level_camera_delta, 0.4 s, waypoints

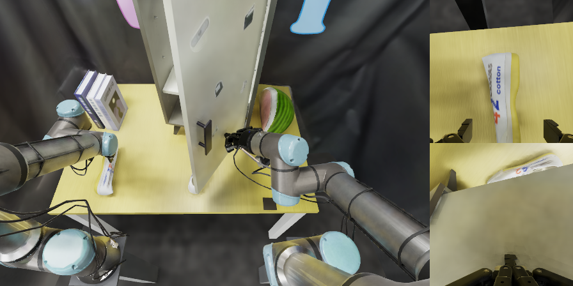R 54 708 478, -50 65 57, -75 0 -66, 0. L -489 919 492, -2 99 -10, -100 -1 9, 87. Camera 1053, 1 84 54, 100 -1 0

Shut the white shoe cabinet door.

R469499521500517500501 L500500500500500500501
